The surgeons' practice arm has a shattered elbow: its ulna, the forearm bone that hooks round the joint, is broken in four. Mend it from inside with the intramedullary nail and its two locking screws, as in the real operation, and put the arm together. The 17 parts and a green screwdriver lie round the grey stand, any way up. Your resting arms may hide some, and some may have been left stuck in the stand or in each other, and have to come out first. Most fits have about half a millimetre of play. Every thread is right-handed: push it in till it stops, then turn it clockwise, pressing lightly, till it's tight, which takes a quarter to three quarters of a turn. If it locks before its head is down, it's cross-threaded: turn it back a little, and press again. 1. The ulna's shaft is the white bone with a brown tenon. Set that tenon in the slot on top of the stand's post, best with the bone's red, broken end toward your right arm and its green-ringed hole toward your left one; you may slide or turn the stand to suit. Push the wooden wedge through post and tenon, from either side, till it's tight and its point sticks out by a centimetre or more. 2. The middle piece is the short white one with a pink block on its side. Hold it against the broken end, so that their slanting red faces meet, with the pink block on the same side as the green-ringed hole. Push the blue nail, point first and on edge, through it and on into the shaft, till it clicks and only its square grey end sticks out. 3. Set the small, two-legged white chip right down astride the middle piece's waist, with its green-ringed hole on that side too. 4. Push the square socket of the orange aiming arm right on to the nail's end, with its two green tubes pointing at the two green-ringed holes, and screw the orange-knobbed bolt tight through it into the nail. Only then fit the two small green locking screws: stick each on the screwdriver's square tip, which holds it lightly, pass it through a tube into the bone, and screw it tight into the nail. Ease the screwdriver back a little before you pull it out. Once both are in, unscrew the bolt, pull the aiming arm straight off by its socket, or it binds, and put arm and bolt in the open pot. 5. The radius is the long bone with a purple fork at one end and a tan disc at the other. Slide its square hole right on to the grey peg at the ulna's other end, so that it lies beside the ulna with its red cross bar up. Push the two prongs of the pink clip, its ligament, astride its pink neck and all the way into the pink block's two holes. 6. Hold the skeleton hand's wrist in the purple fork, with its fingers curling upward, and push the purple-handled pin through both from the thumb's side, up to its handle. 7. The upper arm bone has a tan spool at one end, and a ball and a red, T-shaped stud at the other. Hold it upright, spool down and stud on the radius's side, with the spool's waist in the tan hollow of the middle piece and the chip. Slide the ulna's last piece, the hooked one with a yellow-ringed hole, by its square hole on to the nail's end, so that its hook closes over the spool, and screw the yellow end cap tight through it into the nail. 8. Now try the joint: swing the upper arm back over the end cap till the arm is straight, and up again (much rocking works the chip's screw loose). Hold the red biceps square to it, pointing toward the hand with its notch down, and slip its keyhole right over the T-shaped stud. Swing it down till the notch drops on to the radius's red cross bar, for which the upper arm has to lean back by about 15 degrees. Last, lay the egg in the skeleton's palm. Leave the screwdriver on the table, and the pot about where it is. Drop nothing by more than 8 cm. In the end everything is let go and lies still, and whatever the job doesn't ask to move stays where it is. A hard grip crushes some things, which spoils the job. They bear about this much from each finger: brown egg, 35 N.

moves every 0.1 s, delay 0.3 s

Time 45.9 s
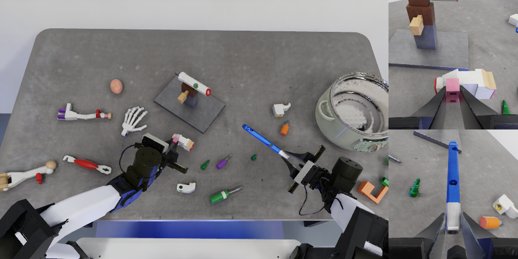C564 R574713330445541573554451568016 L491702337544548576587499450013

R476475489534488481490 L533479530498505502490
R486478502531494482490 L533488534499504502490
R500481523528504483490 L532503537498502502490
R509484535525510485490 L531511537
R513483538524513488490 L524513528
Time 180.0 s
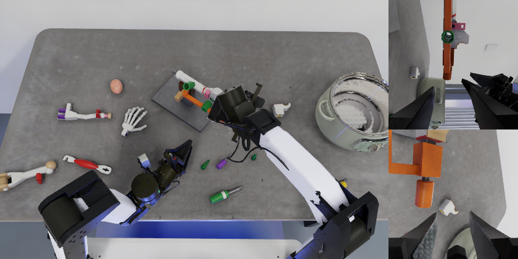C564 R544684356522571568533430563033 L502697330562499579496400502039

R505462497530468489500
R502465495531471486500
R501469494531473484500
R496485502529472482500
R492498510528471481500
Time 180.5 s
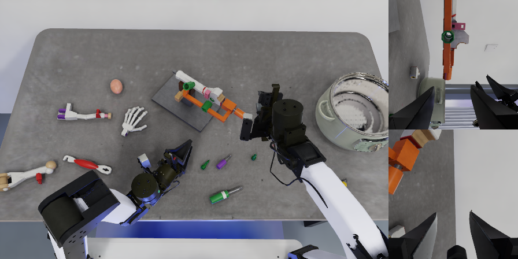C564 R549671356484543589499410543033 L502697330562499579496400502039

R492516513527470480500
R493524511528470480500
R497528501529471480500
R500529492530472480500
R500530483528475482500
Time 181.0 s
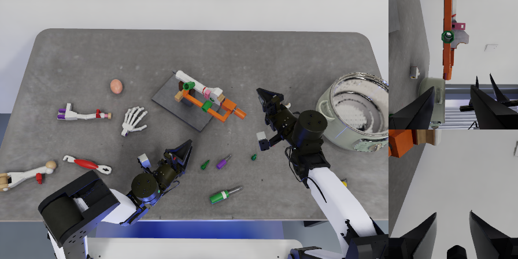C564 R548673360452515586465406497033 L502697330562499579496400502039

R499532479526478484500
R491529482519485489500
R485526487513491493500
R484518492508496496500
R487513496504498498500
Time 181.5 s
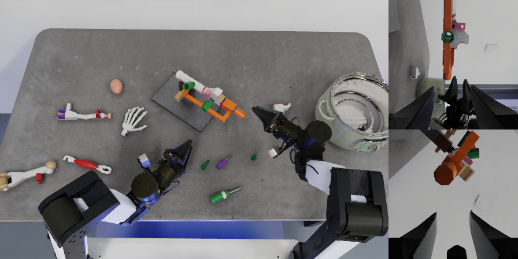C564 R548690356424502565454427449033 L502697330562499579496400502039

R494506498
R498503499
hold
R500502499
R500502499
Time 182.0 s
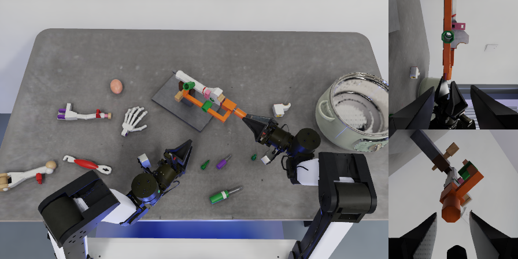C564 R543696353420500560455435439033 L502697330562499579496400502039

R500502499
hold
hold
hold
R497501503500500502500
R494501506501500503500
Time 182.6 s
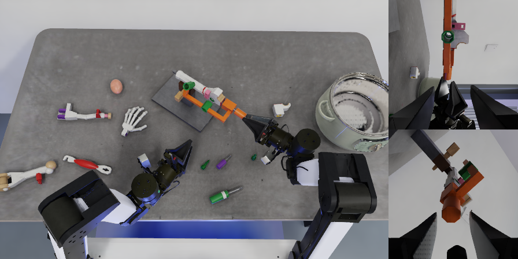C564 R543697353420500560454435439033 L502697330562499579496400502039

R495499506
R496497505
R495497505501500502500
R494498506
R494498506
R495498506
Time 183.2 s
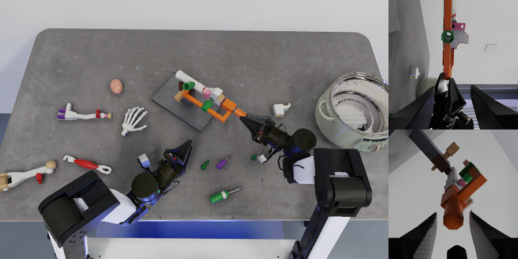C564 R541698355420498560456435439033 L502697330562499579496400502039

R495499505
R497500504500501501467
R499500502500501501467
R500499502500500501480
R501499501499500501480
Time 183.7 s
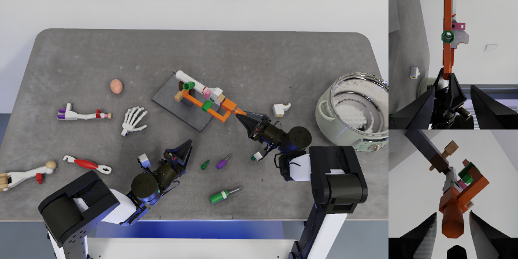C564 R538697357420497560456435438027 L502697330562499579496400502039

R501499501500500501480
hold
hold
hold
hold
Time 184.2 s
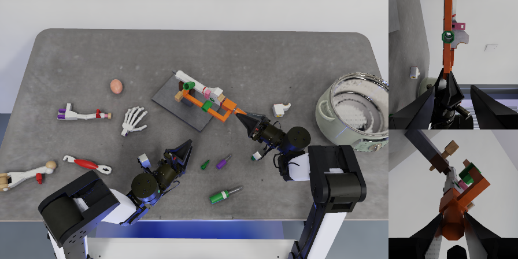C564 R538697357420496560457434438021 L502697330562499579496400502039

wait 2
R500500501485500511490
R499501501470500521490
R499501501461500528490
R499501501459500530490
R500501501458500531490
R500501501458500531490
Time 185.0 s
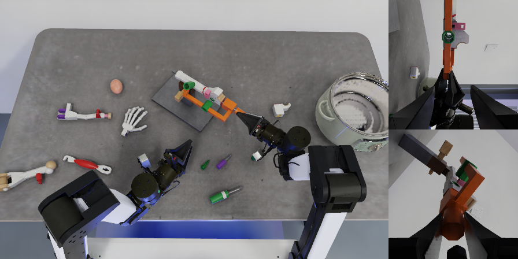C564 R538697357420496561469417454020 L502697330562499579496400502039

R500501501458500531490
R500502501458501531490
R500502501472501520490
R500502501486501509490
R500502501495501503490
